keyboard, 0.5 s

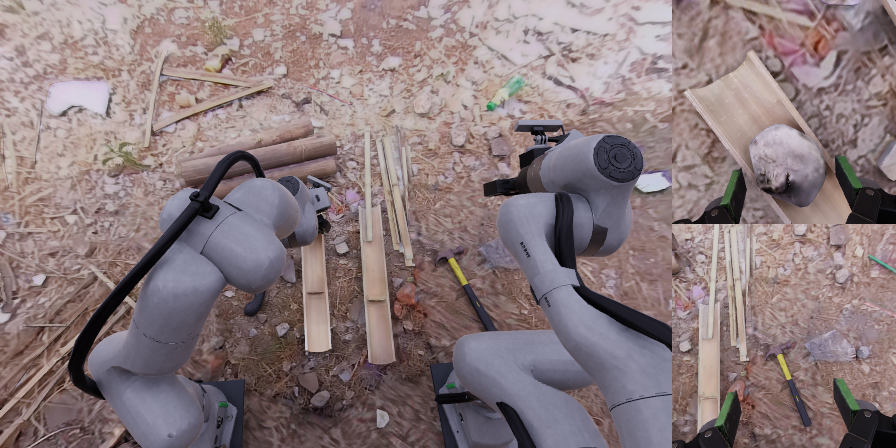R 370 732 532, -2 88 48, 100 -2 8, 88. L -96 1151 698, 11 96 25, 91 0 -41, 84. Camera 1194, -1 85 52, 100 1 0

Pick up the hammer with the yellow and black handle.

R> a1 f54 w3 k7 q2 l1 x5 L> a5 r31 w1 x1
